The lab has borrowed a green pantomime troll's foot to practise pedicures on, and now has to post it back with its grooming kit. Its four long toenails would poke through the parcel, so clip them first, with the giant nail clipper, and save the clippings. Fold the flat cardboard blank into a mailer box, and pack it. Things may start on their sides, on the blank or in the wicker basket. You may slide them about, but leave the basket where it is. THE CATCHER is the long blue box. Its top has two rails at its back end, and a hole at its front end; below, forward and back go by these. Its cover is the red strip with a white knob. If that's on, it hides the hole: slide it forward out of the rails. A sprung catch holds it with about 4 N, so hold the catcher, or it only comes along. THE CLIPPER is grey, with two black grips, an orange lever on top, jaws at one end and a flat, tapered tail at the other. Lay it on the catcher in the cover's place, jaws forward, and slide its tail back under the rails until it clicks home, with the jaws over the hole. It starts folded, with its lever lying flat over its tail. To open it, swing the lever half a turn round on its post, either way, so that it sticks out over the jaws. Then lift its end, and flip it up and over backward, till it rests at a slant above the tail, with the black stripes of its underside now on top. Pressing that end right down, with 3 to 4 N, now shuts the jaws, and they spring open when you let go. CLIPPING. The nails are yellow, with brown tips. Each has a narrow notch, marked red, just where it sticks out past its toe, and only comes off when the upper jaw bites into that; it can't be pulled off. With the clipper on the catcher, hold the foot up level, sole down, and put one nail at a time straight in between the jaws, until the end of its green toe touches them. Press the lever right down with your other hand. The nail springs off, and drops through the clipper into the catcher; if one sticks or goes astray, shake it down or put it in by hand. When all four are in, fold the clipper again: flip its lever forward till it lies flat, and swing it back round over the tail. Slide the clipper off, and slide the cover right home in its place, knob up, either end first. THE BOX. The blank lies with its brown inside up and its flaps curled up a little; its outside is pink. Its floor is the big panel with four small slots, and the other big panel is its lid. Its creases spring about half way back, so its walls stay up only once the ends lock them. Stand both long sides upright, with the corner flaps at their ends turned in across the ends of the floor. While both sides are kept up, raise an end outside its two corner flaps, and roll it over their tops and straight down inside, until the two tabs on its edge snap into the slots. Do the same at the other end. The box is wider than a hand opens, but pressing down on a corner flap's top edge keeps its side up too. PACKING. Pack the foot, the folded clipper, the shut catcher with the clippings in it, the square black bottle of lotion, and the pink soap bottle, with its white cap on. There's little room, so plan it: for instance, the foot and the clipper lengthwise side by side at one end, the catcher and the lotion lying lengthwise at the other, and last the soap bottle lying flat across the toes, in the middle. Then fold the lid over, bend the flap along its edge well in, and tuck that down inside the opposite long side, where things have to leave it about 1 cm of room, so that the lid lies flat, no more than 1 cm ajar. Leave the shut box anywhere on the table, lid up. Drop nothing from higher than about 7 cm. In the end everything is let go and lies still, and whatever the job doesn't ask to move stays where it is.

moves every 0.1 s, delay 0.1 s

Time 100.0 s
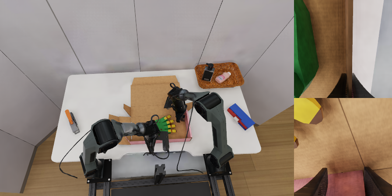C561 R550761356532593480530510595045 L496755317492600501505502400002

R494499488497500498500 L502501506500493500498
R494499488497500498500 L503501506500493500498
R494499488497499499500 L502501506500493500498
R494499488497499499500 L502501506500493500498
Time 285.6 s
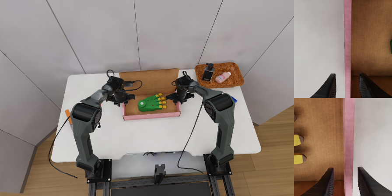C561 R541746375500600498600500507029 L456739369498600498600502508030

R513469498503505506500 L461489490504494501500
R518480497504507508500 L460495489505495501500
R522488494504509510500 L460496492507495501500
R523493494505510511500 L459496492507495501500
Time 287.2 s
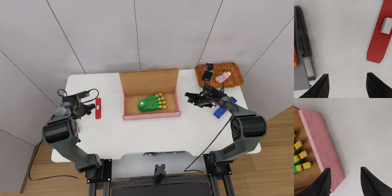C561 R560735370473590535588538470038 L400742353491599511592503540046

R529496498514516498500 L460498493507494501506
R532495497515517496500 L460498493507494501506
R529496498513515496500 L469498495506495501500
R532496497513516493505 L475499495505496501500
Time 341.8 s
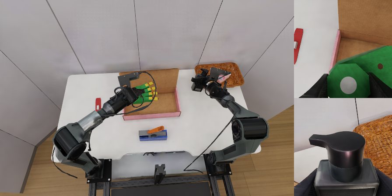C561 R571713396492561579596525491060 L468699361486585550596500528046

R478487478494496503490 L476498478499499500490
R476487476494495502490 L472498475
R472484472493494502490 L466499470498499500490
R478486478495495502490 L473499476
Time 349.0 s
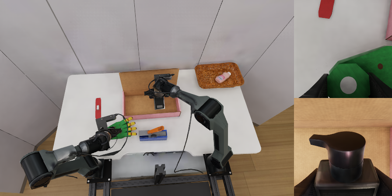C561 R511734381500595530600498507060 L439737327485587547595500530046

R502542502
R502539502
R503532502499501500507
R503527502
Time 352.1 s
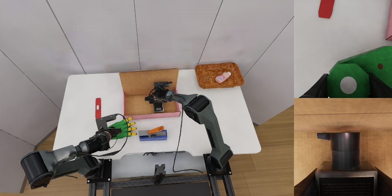C561 R510758386499595531600499506061 L439737327485587547595500530046

R504511495
R504511495
R504511495
R504511495
R504511495
R504510495
R504508495
R503504497
hold
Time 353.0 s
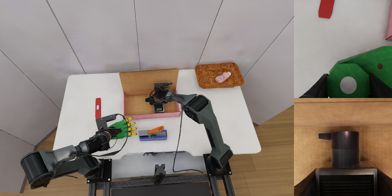C561 R511761385500595530600498506061 L439737327485587547595500530046

hold
hold
R500500499500500500514
R500500499500500500509
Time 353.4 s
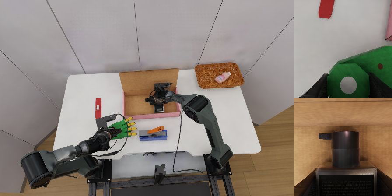C561 R511761385500596530600498506064 L439737327485587547595500530046

hold
R499498502
R499498502
R499498502
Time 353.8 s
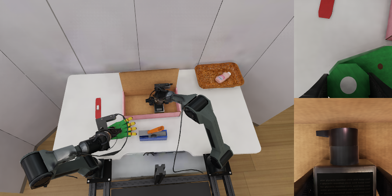C561 R512762384501596529600497506070 L439737327485587547595500530046

R499498502
R499498502
R498498502
R498489501
R499479500
R499461499
R499446498
R498443495501498500500
R496445492501495501500
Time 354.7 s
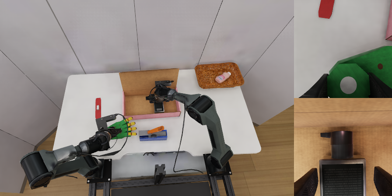C561 R512751384500596529600498506070 L439737327485587547595500530046

R495458483502487501491
R494467476502481502491
R494476470502477502489
R492481469503475503493
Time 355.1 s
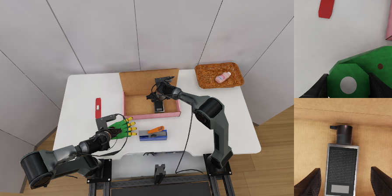C561 R513739378496596529598498519060 L439737327485587547595500530046

R491481469504474504490
R491481470504474505493
R490481470504474505490
R490481470504474505493
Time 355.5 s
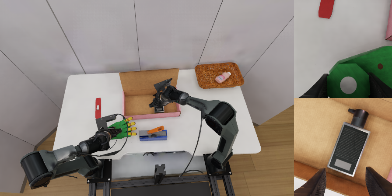C561 R513734368485595528589501546047 L439737327485587547595500530046

R490481470504474505490
R491481470504474505493
R491481470505474505490
R491481469505474505493
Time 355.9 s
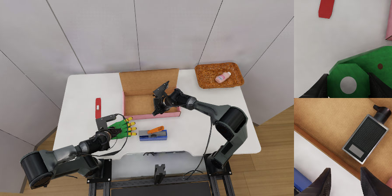C561 R512730358473593524572503569035 L439737327485587547595500530046

R491481469504474505490
R492481469504474505493
R493482468504474505490
R494483466503474504493
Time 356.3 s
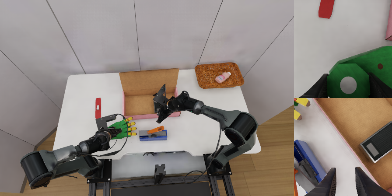C561 R510725348462591518549503587022 L439737327485587547595500530046

R495484465502474503490
R495483464502474503493
R495485465502475503494
R496487467502477503500
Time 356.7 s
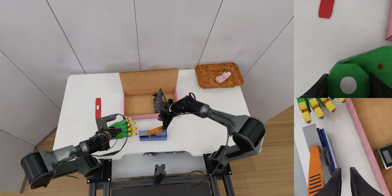C561 R510720338455589509523502597009 L439737327485587547595500530046

R497490474501482502500
R498495478501485502495
R498500481500487501495
R498501484500490501500
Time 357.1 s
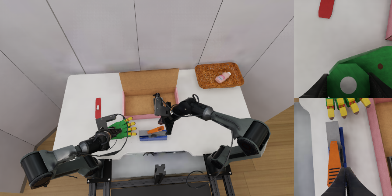C561 R509718331452588502504500600000 L439737327485587547595500530046

R499503489500494501500
R499504492500496501500
R499505495
R497504498
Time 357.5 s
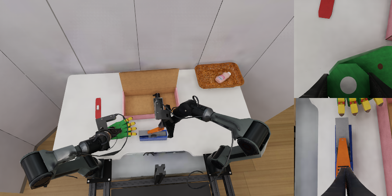C561 R510720327453588498497501600000 L439737327485587547595500530046

R497505500
R497503500
R497502500
R497500500
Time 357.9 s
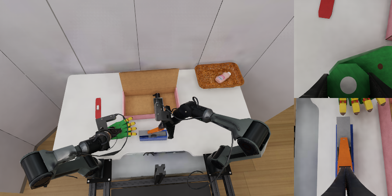C561 R510722327452588498496500600000 L439737327485587547595500530046

R497500501
R498500500
R498500500
R498500500
R497499500
R497499501
R498499501
R498499501
R498499501
R498499500
R498499500
R498499501
R498499501
R498500501
R498500501
R498499501
R498499501
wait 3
R498499500
R498499500
R499499500
R498500500 L501502500
R497502499 L502504500501499500490
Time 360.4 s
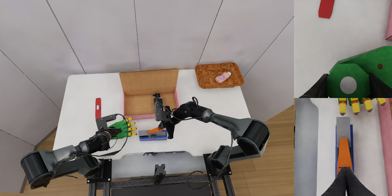C561 R510722327451587498496500600000 L439737327485587547595500530046

R497502499 L503505500
R498501499 L505505500501498499490
R499501498 L510504500
R499500498 L515502500
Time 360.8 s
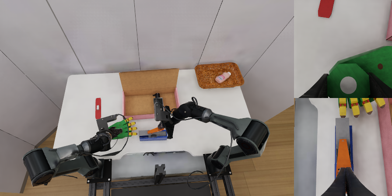C561 R509723327451587498497500600000 L440738327484586548595500532046

R499500498 L518500501
R499501498 L519498502
L517498502
L511498502
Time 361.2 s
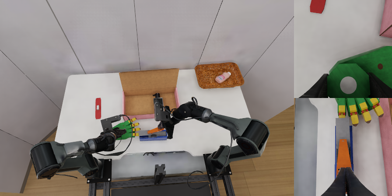C561 R509723327451587498497500600000 L445740327484587547595500531046

L508498502
L507497501
L509497501
L509497502
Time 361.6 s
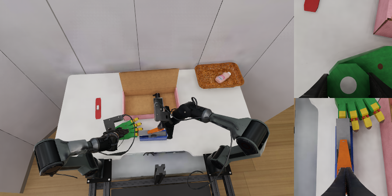C561 R509723327451587498496500600000 L448740327485587547595500531046

L508497502
L506497501
L503498501
L502498501
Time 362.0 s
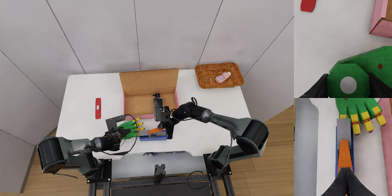C561 R509723327451587498496500600000 L450740327484587547595500531046

L502498501
L502497501
L502497501
L502498501
L502498501
L502497501
L502497501
L502497501
L502497501
L502497501
L502498500
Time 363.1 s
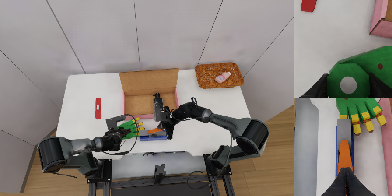C561 R509723327451587498496500600000 L450739328484587547595501531046

hold
hold
hold
R505504500
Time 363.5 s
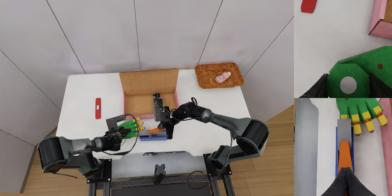C561 R509723327451587498496500600000 L450739328484586548595501531046

R510508500
R513513500
R514516502
R512517503
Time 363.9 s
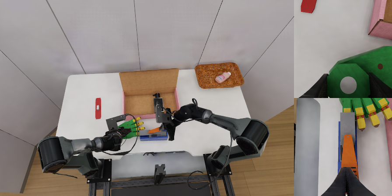C561 R512727326452588497496502600000 L451739328484586548595500531046

R511519502
R509522502
R507525501
R506525501
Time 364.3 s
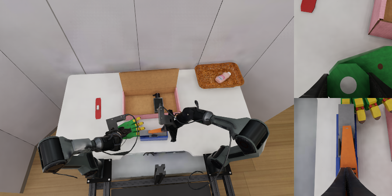C561 R514732326450587498496500600000 L451739327484587547595500532046

R505524500
R505518500
R505513499
R507513498498500497500
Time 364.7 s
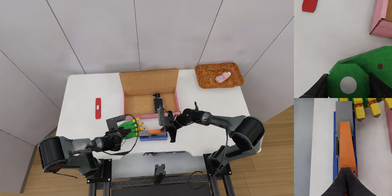C561 R513736327448585499496498600000 L450739327483587547595501532046

R508513497498500496500 L502499501
R508512497498500496500
R508512497498500496500
R507506497498500496500
R506499497498500496500 L502499501
